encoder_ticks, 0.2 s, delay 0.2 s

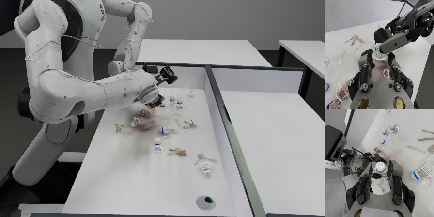R joints -43 -31 21 -112 3 -6 34, 331 -45 135, 14 83 -54, 62 -50 -60, 43. L joints 13 -63 45 -113 -15 31 49, 312 -39 108, 62 -72 -32, -66 -69 30, 40. Camera 383 -1096 653, -2 88 -48, 100 2 0
1555,1699,2287,770,2084,1977,2433,43,2194,1327,2557,767,1873,2403,2610,40

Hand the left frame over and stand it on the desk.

1555,1696,2286,774,2086,1977,2434,0,2194,1327,2558,767,1874,2403,2610,0
